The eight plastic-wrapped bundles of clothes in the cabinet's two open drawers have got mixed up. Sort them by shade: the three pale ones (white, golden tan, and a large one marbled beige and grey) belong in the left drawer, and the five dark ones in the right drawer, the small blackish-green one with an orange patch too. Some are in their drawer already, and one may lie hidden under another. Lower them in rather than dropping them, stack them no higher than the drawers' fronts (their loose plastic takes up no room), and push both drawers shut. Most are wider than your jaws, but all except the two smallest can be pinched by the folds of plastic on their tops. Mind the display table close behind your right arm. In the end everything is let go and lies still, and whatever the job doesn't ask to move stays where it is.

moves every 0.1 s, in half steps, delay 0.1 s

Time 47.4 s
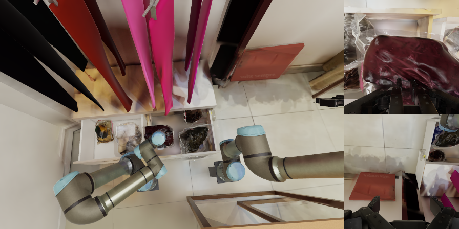C572 R665670323495588548401502486087 L479811314497596528401499490017

L531538551
L531550559
L529564569
L525576572
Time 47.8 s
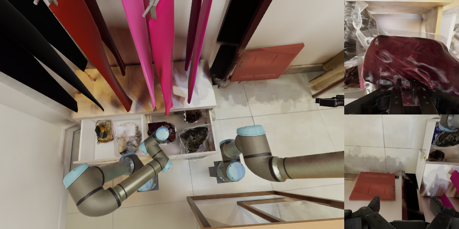C572 R665670323495588548401502486087 L484818323497596528401499490017

L518590575
L509600571
L499610567
L490616561
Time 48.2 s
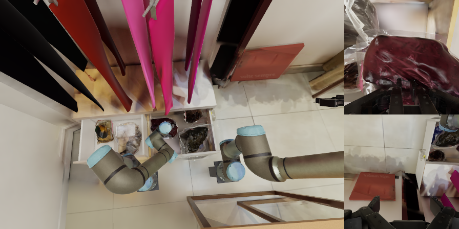C572 R665670323495588548401502486087 L487835336497596528401499490017

L482618553
L473614544
L469606533
L467594522
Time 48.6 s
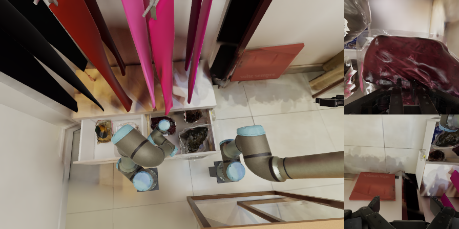C572 R665670323495588548401502486087 L484856345497596528401499490017

L471580515
L476560510
L485536505
L493514503
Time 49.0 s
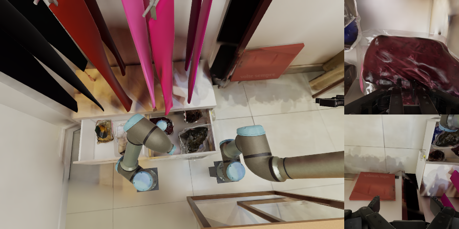C572 R665670323495588548401502486087 L479869347497596528401499490017

hold
hold
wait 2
L500506510
L502512521
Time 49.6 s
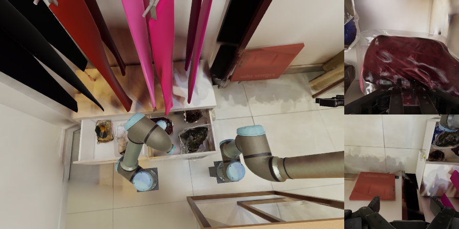C572 R665670323495588548401502486087 L478871348497596528401499490017

L503516529
L501518525
L501522518
L500524510
